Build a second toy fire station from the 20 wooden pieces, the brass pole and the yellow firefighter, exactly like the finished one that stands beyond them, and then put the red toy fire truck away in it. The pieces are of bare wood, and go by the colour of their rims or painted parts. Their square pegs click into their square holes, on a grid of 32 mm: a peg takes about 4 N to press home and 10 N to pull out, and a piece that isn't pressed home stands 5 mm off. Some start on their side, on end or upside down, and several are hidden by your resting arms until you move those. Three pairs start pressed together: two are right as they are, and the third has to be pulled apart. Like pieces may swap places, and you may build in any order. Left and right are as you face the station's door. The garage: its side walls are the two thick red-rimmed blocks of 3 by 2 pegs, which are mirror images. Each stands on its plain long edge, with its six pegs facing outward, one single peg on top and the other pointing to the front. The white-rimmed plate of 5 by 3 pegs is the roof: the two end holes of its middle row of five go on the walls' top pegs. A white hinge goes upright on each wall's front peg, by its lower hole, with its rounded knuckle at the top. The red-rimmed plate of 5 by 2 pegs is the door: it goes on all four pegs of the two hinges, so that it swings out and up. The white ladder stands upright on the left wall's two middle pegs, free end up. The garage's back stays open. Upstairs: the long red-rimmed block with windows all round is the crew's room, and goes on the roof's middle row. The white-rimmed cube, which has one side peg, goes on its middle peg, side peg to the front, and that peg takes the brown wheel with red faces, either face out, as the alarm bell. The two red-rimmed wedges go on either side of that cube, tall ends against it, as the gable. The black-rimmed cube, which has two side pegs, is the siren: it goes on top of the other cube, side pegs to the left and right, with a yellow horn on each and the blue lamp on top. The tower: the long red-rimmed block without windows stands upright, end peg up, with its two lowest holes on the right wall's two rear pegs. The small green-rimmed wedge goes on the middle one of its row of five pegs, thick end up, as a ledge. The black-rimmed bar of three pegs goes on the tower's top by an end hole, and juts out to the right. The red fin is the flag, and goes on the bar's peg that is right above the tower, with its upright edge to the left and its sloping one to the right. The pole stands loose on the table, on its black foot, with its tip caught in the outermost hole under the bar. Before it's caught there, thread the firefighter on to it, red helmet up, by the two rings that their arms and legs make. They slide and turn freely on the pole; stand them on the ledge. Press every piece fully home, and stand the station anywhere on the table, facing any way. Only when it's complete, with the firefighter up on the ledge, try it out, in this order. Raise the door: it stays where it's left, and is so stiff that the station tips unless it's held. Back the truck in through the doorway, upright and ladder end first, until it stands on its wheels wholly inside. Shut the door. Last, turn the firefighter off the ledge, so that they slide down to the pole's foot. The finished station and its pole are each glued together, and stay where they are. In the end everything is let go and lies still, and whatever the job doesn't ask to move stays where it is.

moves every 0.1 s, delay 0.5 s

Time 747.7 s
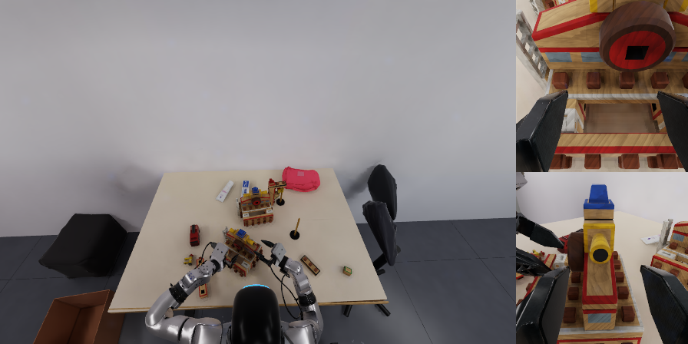C546 R504711344416501554554499584051e555727281 L474724344546549574584501446066e425699279

L472504490496479499493
L470507493496478500500
L469509494495478500500
L468511494495477500500
L468512493494477500500
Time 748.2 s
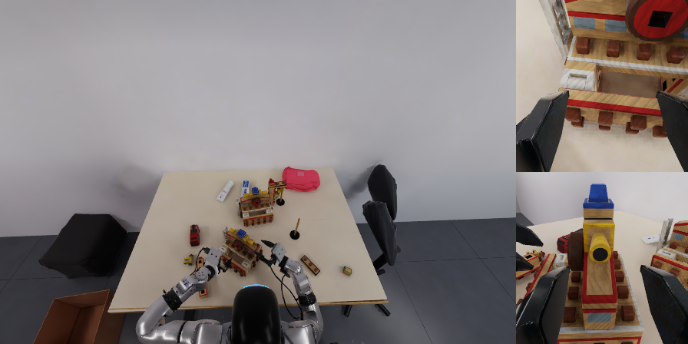C546 R504711344416501554554499584051e555727281 L466725338534556576592500460064e422693272

L468514493494478500500
L479510495496485500500
L481511498496487500500e501512497
L482512499496487500500e501515499
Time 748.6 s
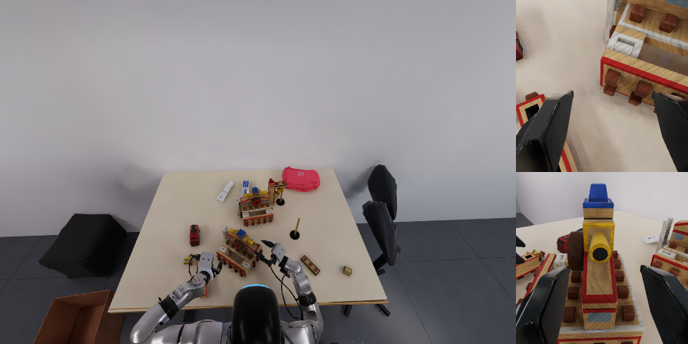C546 R504711344416501554554499584051e555727281 L455729335512561578599498486058e422690267

L481516497494487501500
L485513496495491501500
L490512499496494501500
L493512501497495500500
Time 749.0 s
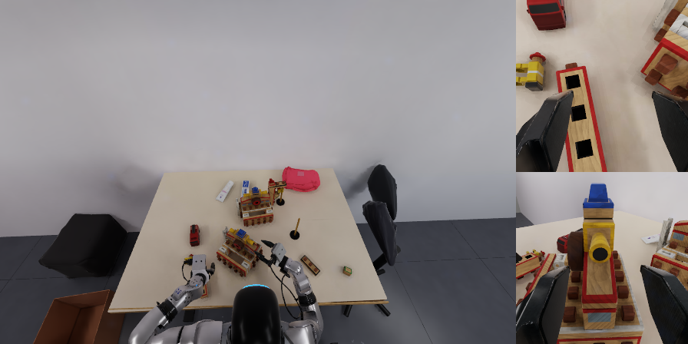C546 R504711344416501554554499584051e555727281 L446732333495565576600498508058e422691265

L494513502497495500500
L494513500497496501500e503516502
L494511501497496501500e504516502
L493509502498497502500
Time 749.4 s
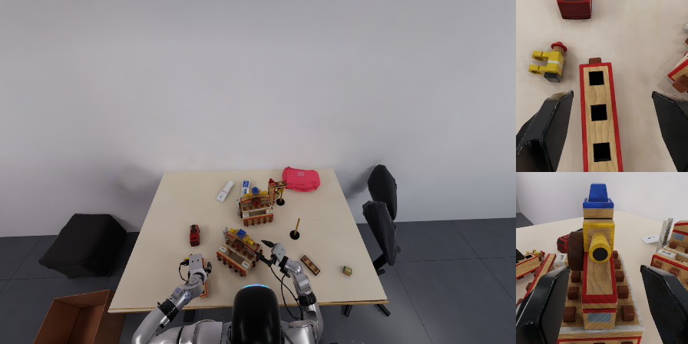C546 R504711344416501554554499584051e555727281 L441735333486568572598499520058e422695265

L493506503499497502500
L496506501498498502500
L498505499
L499504498
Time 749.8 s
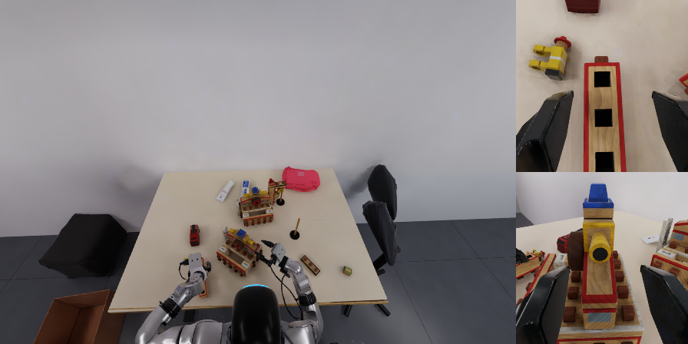C546 R504711344416501554554499584051e555727281 L440738334483570569597498526058e423698267

L499504498
L499504498
L499504498
L500503498
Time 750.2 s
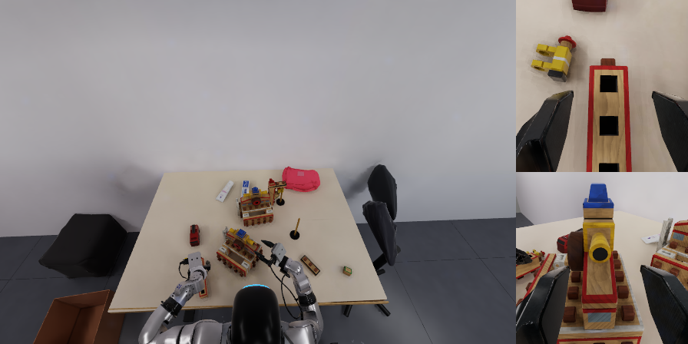C546 R504711344416501554554499584051e555727281 L438739335480570568596499529058e423701268

L500503498
L500503498
L500503498
L500503498
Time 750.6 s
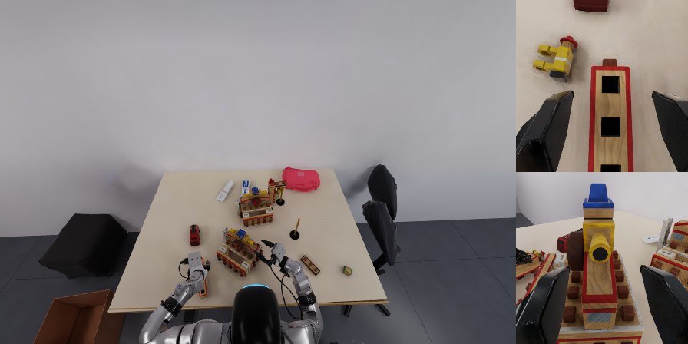C546 R504711344416501554554499584051e555727281 L438739335479570568596500529058e423701268

L500503498
L500502499
hold
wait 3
L498505505
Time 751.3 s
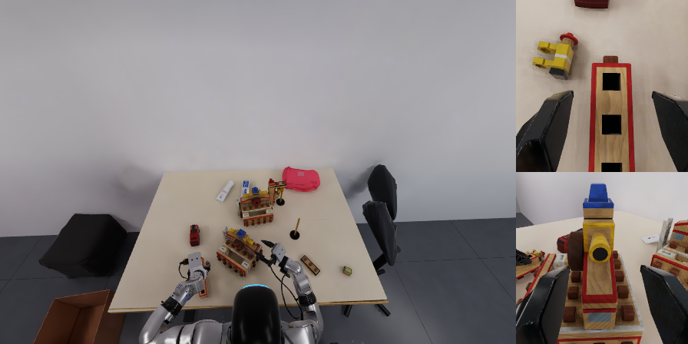C546 R504711344416501554554499584051e555727281 L438740335479571567596500529058e423702268

L497510510
L496514513
L495514512
L495512509
L495511507e505512504
L497507506e505511503
L497504506
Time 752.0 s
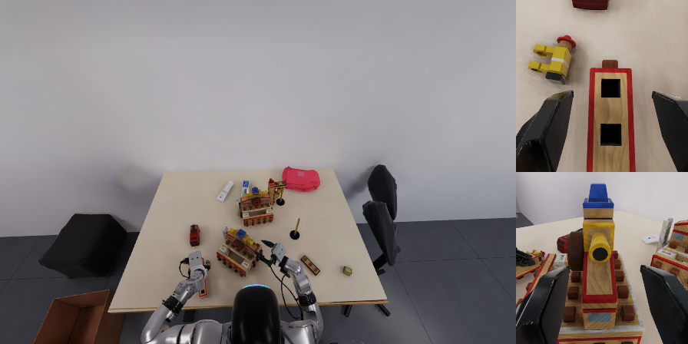C546 R504711344416501554554499584051e555727281 L437742337479571568596500529058e424703269

L497499505
L499499503
L500499501500500500460
L500499501500500500460
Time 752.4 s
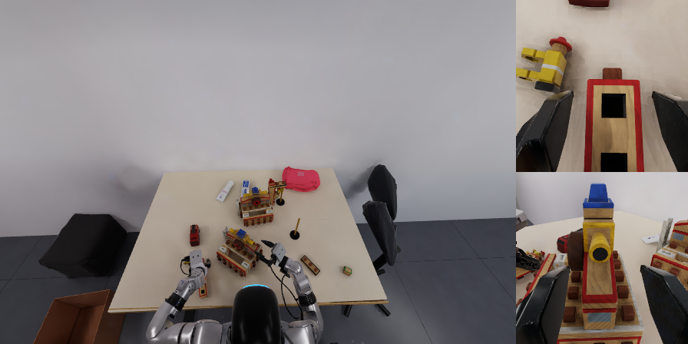C546 R504711344416501554554499584051e555727281 L436747340479572567596500529058e426707271

L500499501500500499460
L501499501500500499469
L501499501500500499469
L500499501500500500469
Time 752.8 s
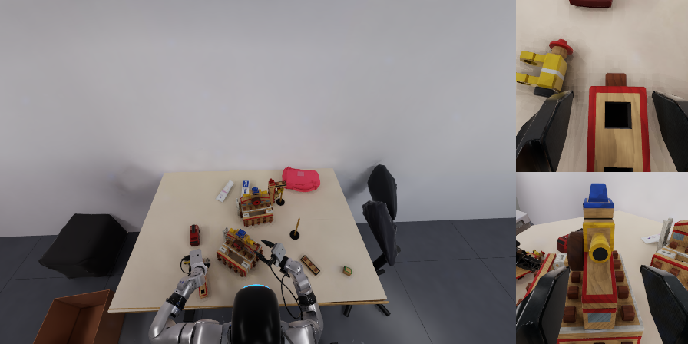C546 R504711344416501554554499584051e555727281 L436748341479571567596501529052e426708272

L501496501
L501493501
L501488501
L501483501
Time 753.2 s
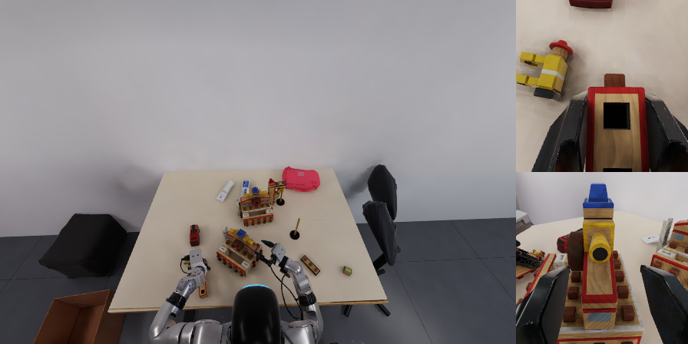C546 R504711344416501554554499584051e555727281 L435747341479571567596501529032e426708272

L501479502
L502477502e499498501
L502483502e501502501
L502490502
L501495502
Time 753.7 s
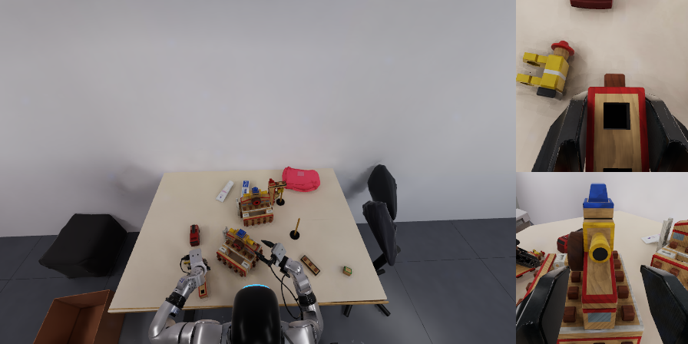C546 R504711344416501554554499584051e555727281 L435746341478572566596502529032e426708272

L502496502
L501496502
L501496501
L501497501
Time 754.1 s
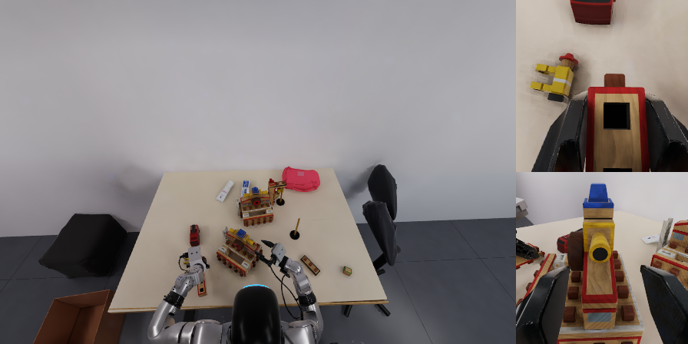C546 R504711344416501554554499584051e555727281 L435741341478572566596502529032e426707273

L501497501
L502497501
L501497501
L502497501
L501497501
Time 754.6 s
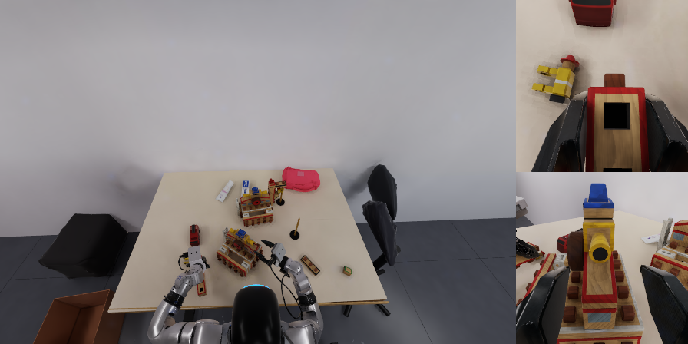C546 R504711344416501554554499584051e556727281 L435740341478572566596502529032e426706272

L501497501
R511496490498498501500 L495484501503504495490
R522492481496496502500 L490471501505507492490
R521491480497496502500 L490470501505507492490
R520488478496494504500 L497469504507507490490
R522489474494492505500 L502469503508509488490e498496492
R523489473493491505500 L502469502508509489490e499499494
R519492472491489506500 L509468501509511487490
R516494471489487506500 L513467501509512487490
